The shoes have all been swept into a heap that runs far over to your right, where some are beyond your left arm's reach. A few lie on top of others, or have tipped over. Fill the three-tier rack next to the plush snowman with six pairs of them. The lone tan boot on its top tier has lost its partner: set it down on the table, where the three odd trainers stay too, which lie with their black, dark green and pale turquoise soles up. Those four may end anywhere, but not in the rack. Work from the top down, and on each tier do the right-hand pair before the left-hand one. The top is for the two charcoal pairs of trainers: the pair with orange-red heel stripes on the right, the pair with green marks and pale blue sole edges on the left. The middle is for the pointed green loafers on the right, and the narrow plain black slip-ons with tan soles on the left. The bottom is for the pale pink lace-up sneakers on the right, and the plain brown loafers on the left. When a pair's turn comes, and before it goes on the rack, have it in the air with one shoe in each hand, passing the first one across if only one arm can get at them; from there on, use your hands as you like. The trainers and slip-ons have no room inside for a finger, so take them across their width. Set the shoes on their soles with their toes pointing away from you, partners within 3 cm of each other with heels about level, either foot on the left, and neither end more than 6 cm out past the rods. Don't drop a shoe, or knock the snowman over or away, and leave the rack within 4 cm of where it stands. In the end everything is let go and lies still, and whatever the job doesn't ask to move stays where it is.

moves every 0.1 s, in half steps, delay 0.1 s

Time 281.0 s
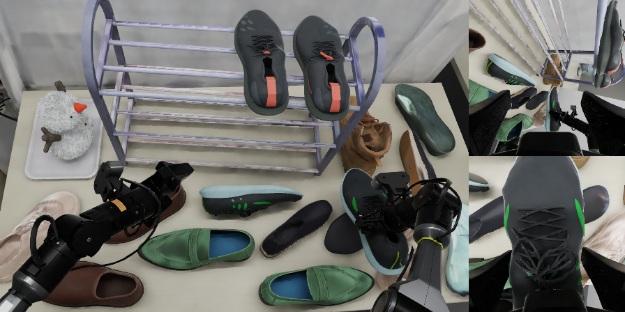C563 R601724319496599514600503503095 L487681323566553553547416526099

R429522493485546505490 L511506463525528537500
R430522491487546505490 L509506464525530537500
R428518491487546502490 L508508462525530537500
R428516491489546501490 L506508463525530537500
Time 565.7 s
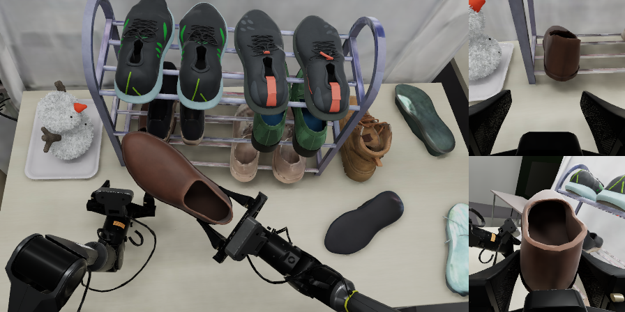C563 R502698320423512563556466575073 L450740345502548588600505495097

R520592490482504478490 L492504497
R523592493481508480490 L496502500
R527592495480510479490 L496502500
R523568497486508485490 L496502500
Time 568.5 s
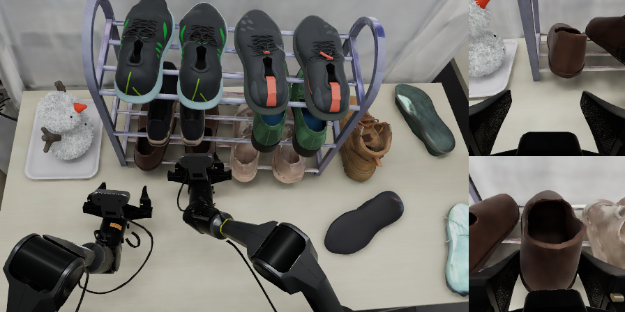C563 R496743373501542591600498500073 L449741345501549587600505496097

R497516504
R496516502
R496514502
R496512502504496498490
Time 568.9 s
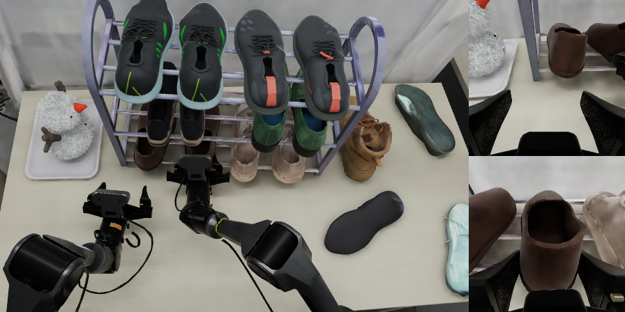C563 R496746373503543590600498498073 L449741345501549587600505496097

R496510502503496496490
R496508500501496497490
R497506499501494497522
R497506499501494497522
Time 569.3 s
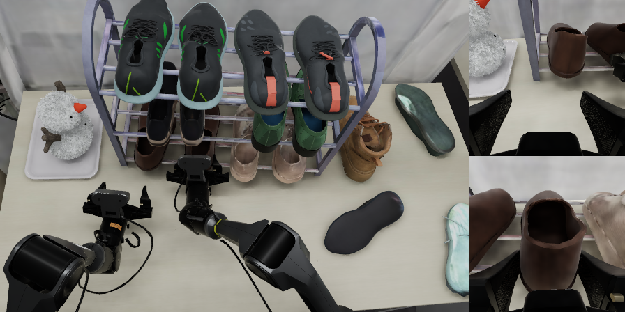C563 R496747374503541591600498497076 L449741345501549587600505496097

R497506499500494496517
R498510496498494496500
R497510495496496497500
R499512494
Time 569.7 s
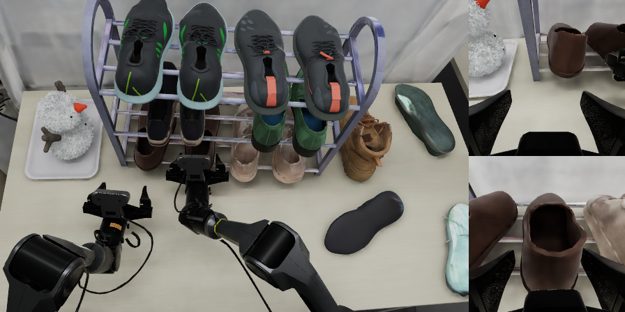C563 R496746374502540592600498499093 L449741345501549587600505496097

R500512496
R502502481
R499492467
R499476449
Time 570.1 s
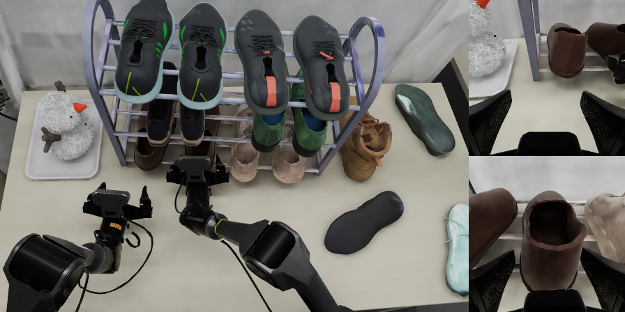C563 R496747372502541591600497500093 L449741345501549587600505496097

R498462438
R501454432
R504454433
R506466454
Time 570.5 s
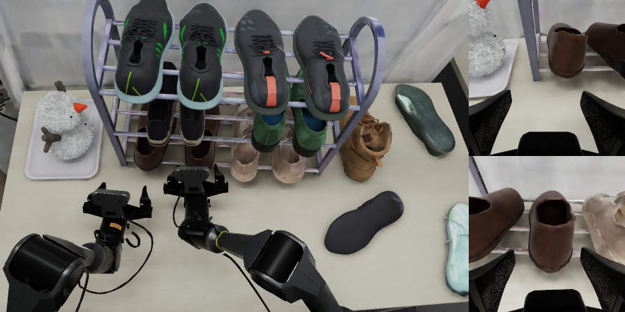C563 R495741361500542591600497501093 L449741345501549587600505496097

R509470460
R510472461
R510472461
R507478470
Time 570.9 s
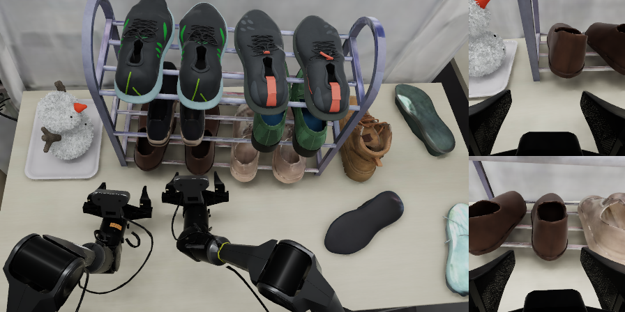C563 R495737355500541591600498501093 L449741345501549587600505496097

R507482474
R509484478
R508484480
R507484483
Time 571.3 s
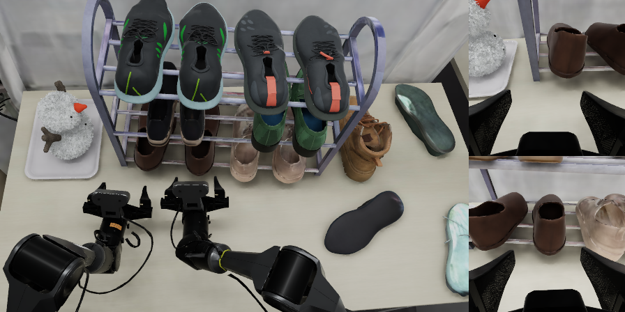C563 R495734351500541591600498501093 L449741345501549587600505496097

R507486483
R507486483
R508486485
R508490489
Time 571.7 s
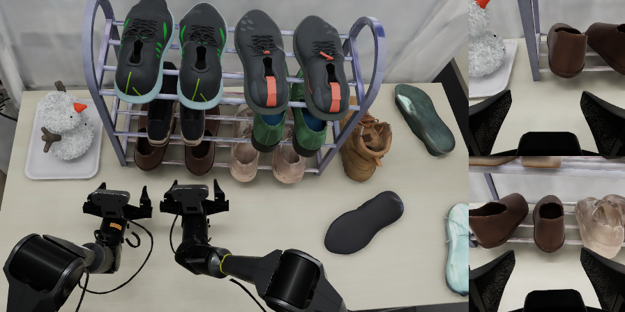C563 R494733348500541591600498501093 L449741345501549587600505496097

R508492494
R507494496
R508494498
R508494498
R508496498
R506496499
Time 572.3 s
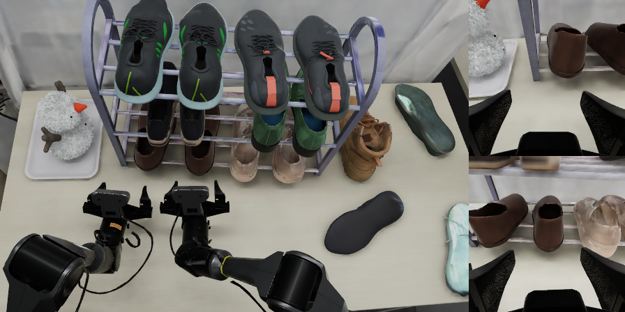C563 R495732348501541591600498500093 L449741345501549587600505496097

hold
hold
hold
hold
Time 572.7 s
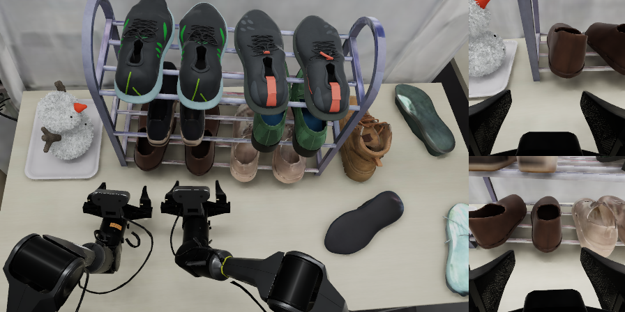C563 R496732348502541591600497499093 L449741345501549587600505496097

hold
hold
hold
hold
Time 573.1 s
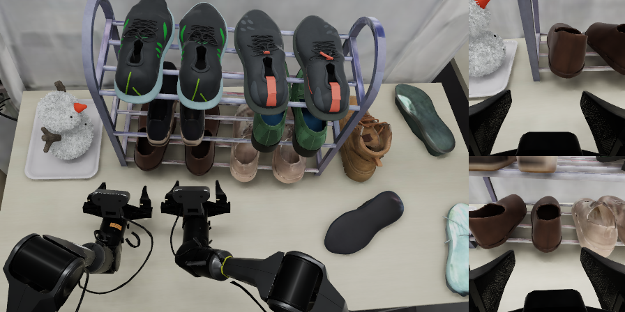C563 R496732348502541591600497499093 L449741345501549587600505496097

hold
hold
hold
hold
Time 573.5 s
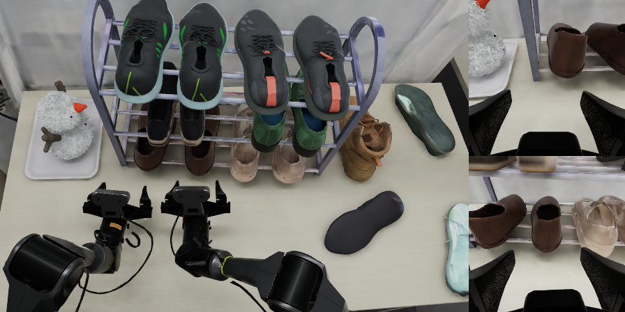C563 R496732348502541591600497499093 L449741345501549587600505496097

hold
hold
hold
hold
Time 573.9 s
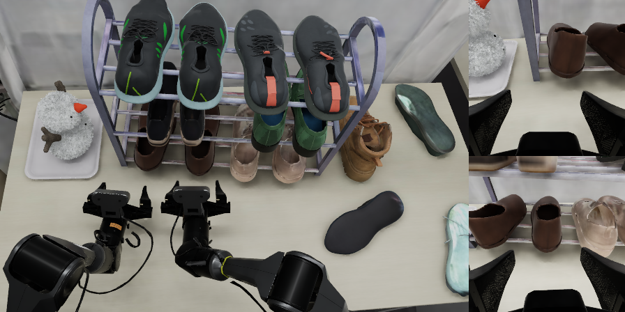C563 R496732348502541591600497499093 L449741345501549587600505496097

done
